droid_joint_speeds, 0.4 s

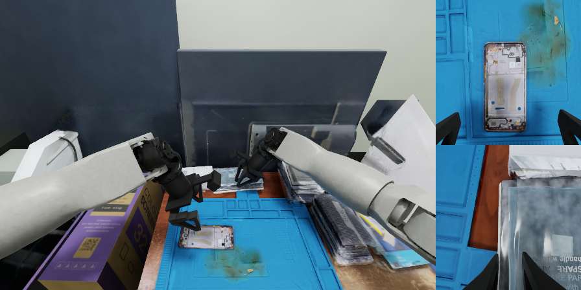R joints -67 -25 71 57 -16 -16 73, 737 -19 37, -7 57 -82, 99 12 0, 23. L joints 68 55 -72 -109 20 45 67, 529 111 122, -1 -42 -91, -100 4 0, 90. Torso joints -450. Base. Camera 151 62 586, 84 -1 -55, 0 -100 0

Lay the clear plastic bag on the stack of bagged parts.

[-0.08, -0.06, -0.02, 0.18, -0.01, -0.17, 0.07, 0.74, 0.00, 0.00, 0.00, 0.00, 0.00, 0.00, 0.00, 0.00, 0.000, 0.000, 0.000, 0.000]
